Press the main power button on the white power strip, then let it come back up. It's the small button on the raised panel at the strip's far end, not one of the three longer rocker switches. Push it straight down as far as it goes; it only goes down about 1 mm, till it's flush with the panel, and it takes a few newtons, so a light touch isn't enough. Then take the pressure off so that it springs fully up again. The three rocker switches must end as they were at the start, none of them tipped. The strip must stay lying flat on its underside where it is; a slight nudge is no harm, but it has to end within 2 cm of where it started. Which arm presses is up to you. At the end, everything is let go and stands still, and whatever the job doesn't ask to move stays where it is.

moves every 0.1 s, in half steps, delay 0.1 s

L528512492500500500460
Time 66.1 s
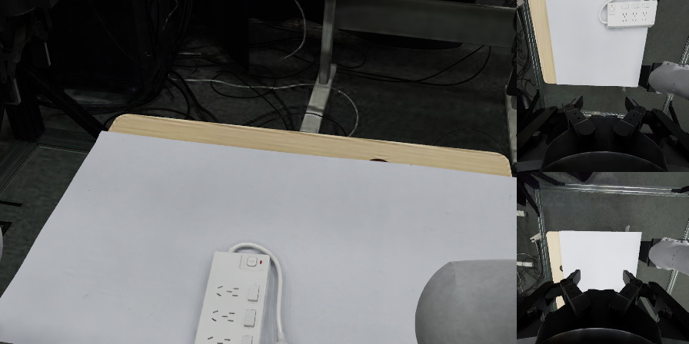C540 R579613401502600503484504401085e556532282 L424617428497600500483499401085e405531311

L553522485500500500460
L573530480500498500460
L543518489500498500460
L538518492500498498460
L549524489500498498460
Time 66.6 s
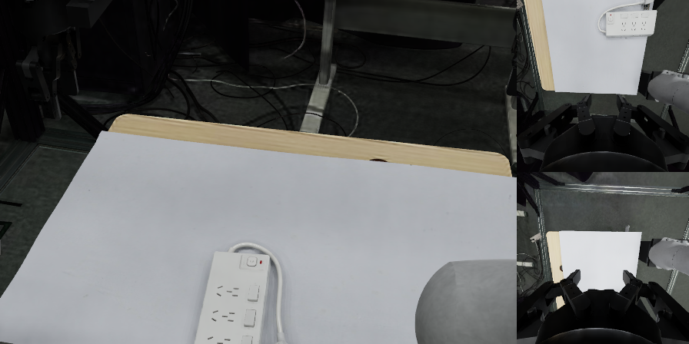C540 R579613401502600503484504401085e556532282 L436622424497600500485499401042e405531312

L569532482500500500460
L545520489500500500468
L540518492500498498478
L547526487500498498488
L569538482
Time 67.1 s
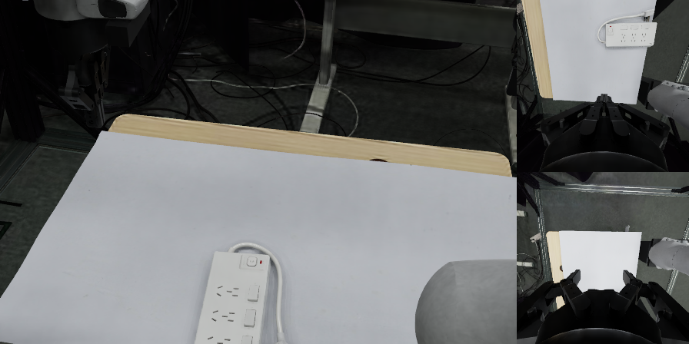C540 R579613401502600503484504401085e556532282 L449628420498600500485500401001e406529315

L543524489
L538520492
L547526489
L569538482500498498499
L543526489
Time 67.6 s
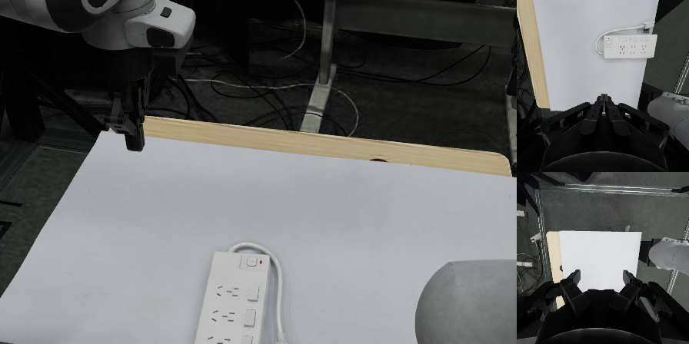C540 R579613401502600503484504401085e556532282 L463636416498600500486500401001e408527321

L536522492
L545530489
L565544482
L542528492
L534526494
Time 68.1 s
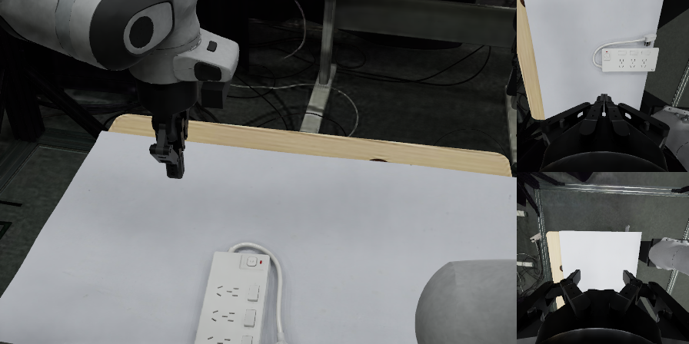C540 R579613401502600503484504401085e556532282 L474644413499600500486500401001e413525330

L541534490500498500499
L561552482
L540532492
L530530496500498498499
L534540494
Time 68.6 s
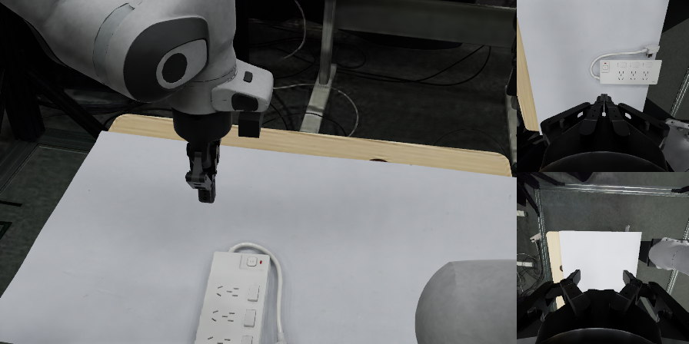C540 R579613401502600503484504401085e556532282 L484653411499600500487500401001e419524341

L547556487
L534538494
L520526501
L516526497
L520534493500498500499
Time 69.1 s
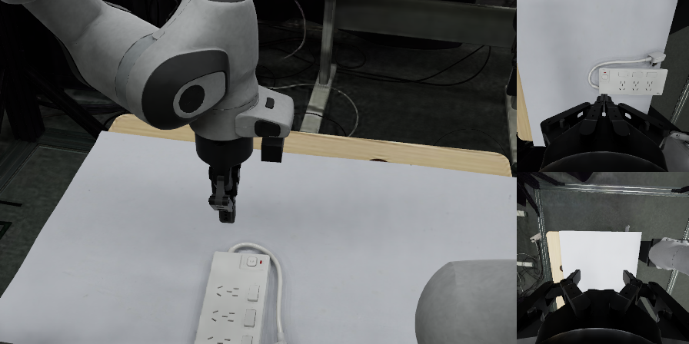C540 R579613401502600503484504401085e556532282 L491663408499600500488500401001e424524350

L516528499
L510518501
L510514499
L510514497
L510514499
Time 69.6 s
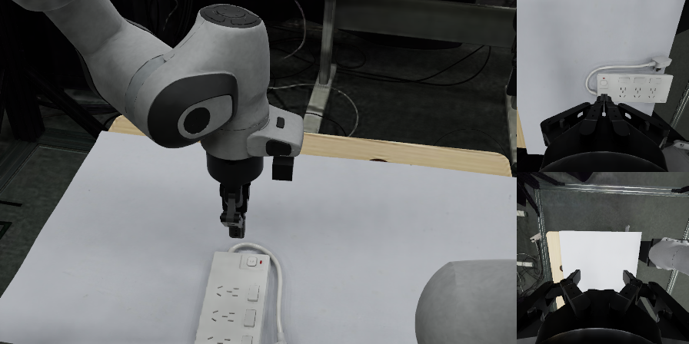C540 R579613401502600503484504401085e556532282 L494668408499600500488500401001e427525357

L510514499
L510514499
L506508500
L504504500
hold
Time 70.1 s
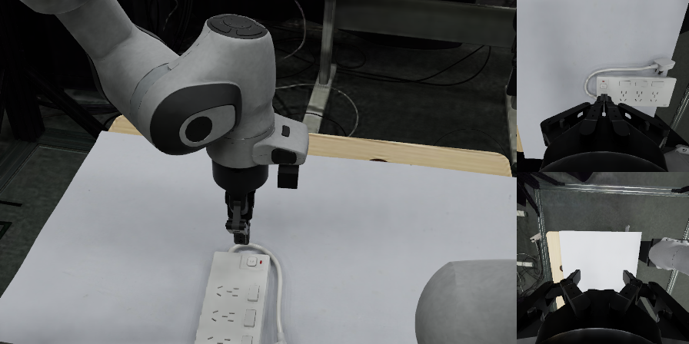C540 R579613401502600503484504401085e556532282 L495670408499600500488500401001e428526361

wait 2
L510516499
L518530499
L516528499
L508522504
L502518504
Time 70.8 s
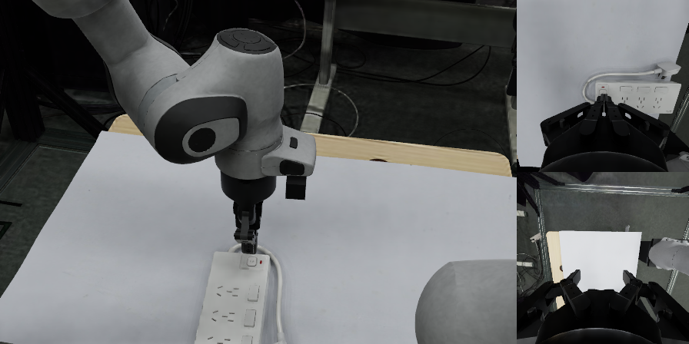C540 R579613401502600503484504401085e556532282 L497675408499600500488500401001e431529368

L506526500
L506520500
L502512502
L500508502
L500510500
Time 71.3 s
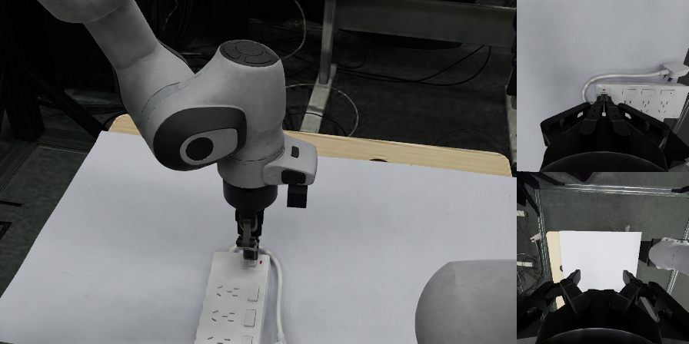C540 R579613401502600503484504401085e556532282 L498679408499600500488500401001e432530371

L500510500
L502508500
L502506500
L500506502
L500506502
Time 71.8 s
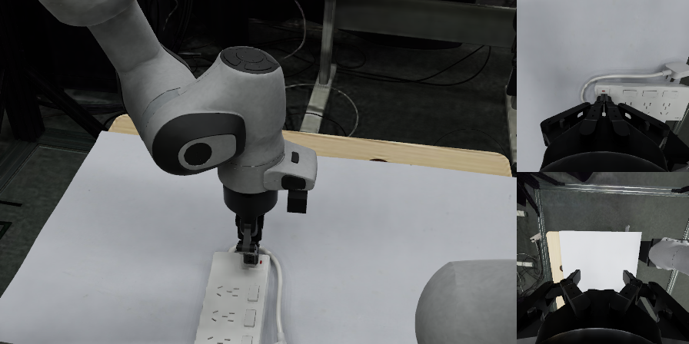C540 R579613401502600503484504401085e556532282 L498680408499600500488500401001e433531373

L500508500
L502510500
L500506500
L500504500
L500504500
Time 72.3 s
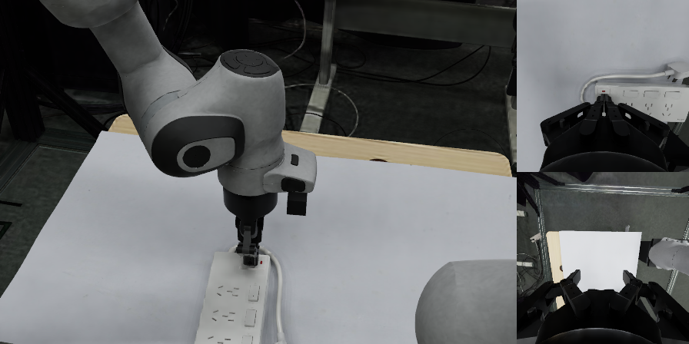C540 R579613401502600503484504401085e556532282 L498681408499600500488500401001e433531373

L500504500
L500504500
L500504500
L500504500
L500504500
L500474500500500500540
L500444500500500500540
L498410500500500500540
L496400496500500500540
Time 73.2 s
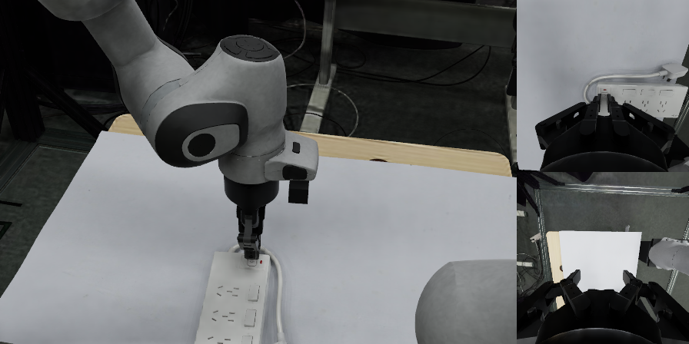C540 R579613401502600503484504401085e556532282 L499669408500600501489501401028e429528363

L496414494498500500540
L496424496498500500540
L500460496498500500540
L500488496500500500534
L500506496500500500524
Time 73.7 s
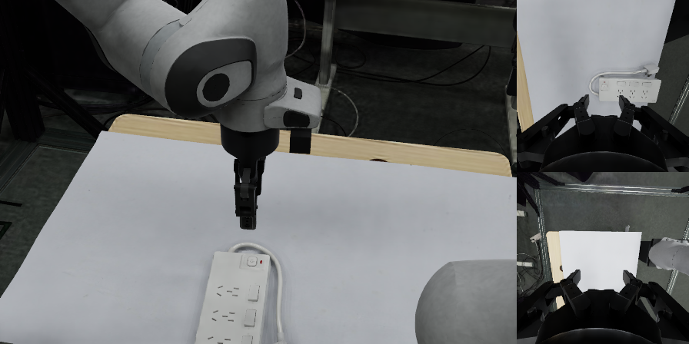C540 R579613401502600503484504401085e556532282 L498657408500600500489500401075e424524349

L500502500500500500515
L500498500500500500505
hold
hold
hold
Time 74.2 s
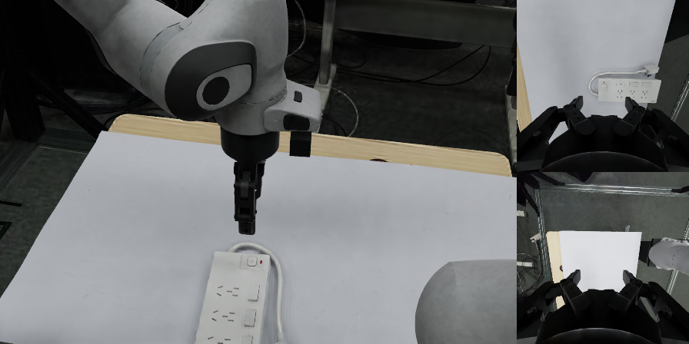C540 R579613401502600503484504401085e556532282 L498657408500600500489500401085e424524349

hold
hold
hold
hold
hold
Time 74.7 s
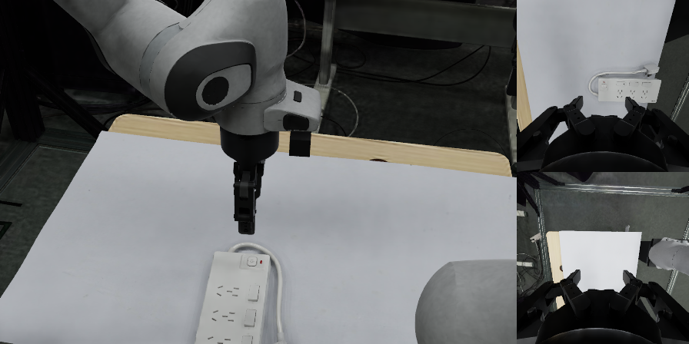C540 R579613401502600503484504401085e556532282 L498657408500600500489500401085e424524349

hold
hold
hold
hold
hold
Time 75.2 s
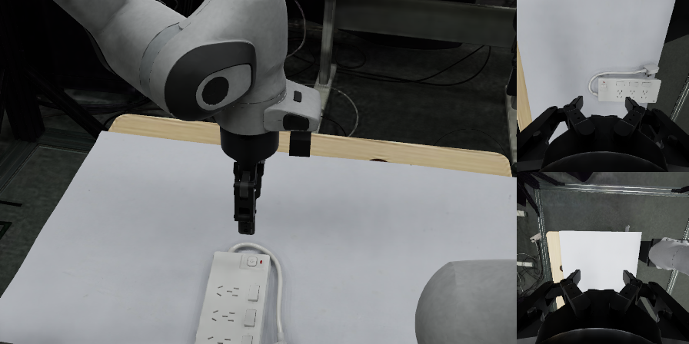C540 R579613401502600503484504401085e556532282 L498657408500600500489500401085e424524349

done
